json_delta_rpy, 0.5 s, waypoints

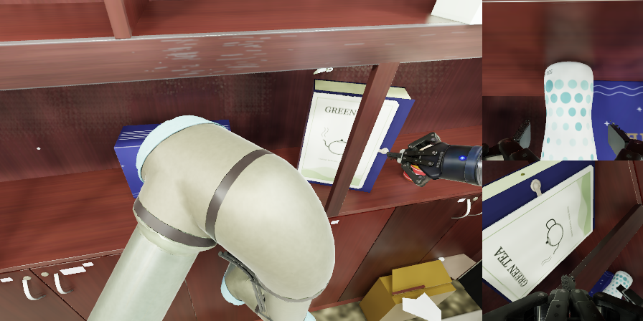R 456 -227 295, 82 35 -45, -57 46 -68, 0. L 608 139 86, 94 -4 -34, 4 100 0, 88. Camera 49 247 688, 75 -15 -64, -19 -98 1

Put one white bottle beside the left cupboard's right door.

{"right": {"position": {"x": 0.1, "y": -0.2, "z": 0.1}, "rotation": {"roll": 0.1, "pitch": 0.0, "yaw": -0.1}}, "left": {"position": {"x": 34.3, "y": 0.6, "z": -7.1}, "rotation": {"roll": 0.0, "pitch": 0.3, "yaw": 0.1}, "grip": 0.54}}
